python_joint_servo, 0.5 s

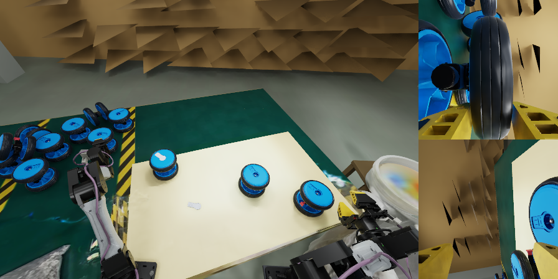R joints -73 64 33 1 -72 63, 226 -506 224, 99 3 -15, -15 2 -99, 72. L joints 31 141 84 54 3 -89, 561 637 107, 88 47 -5, 5 0 100, 33. Camera -71 19 842, 68 1 -73, 3 -100 2
right.servo_j([-1.267, 1.119, 0.579, 0.022, -1.265, 1.099])
right.gripper.move(0.072)
left.servo_j([0.542, 2.460, 1.473, 0.942, 0.050, -1.548])
left.gripper.move(0.033)

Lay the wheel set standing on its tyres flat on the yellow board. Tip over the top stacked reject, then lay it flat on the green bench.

left.servo_j([0.556, 2.542, 1.492, 1.052, 0.005, -1.572])
left.gripper.move(0.000)
